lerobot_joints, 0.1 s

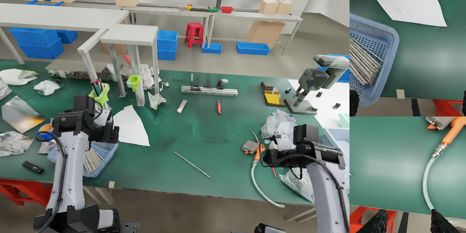R joints -11 71 83 -77 -9 -15, 263 -332 270, 44 8 -89, 10 -99 -4, 41. L joints 13 77 100 -84 5 11, 277 364 320, 48 3 -88, 2 -100 -2, 94. Camera -117 62 877, 70 3 -72, 8 -100 3
{"right_j1.pos": -11.0, "right_j2.pos": 71.0, "right_j3.pos": 83.1, "right_j4.pos": -77.2, "right_j5.pos": -9.3, "right_j6.pos": -14.7, "right_grip.pos": 43, "left_j1.pos": 13.4, "left_j2.pos": 77.2, "left_j3.pos": 99.6, "left_j4.pos": -83.8, "left_j5.pos": 5.3, "left_j6.pos": 10.9, "left_grip.pos": 100}

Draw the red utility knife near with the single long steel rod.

{"right_j1.pos": -5.1, "right_j2.pos": 61.5, "right_j3.pos": 64.2, "right_j4.pos": -59.3, "right_j5.pos": -18.8, "right_j6.pos": -20.5, "right_grip.pos": 43, "left_j1.pos": 13.4, "left_j2.pos": 77.2, "left_j3.pos": 99.6, "left_j4.pos": -83.8, "left_j5.pos": 5.3, "left_j6.pos": 10.9, "left_grip.pos": 100}
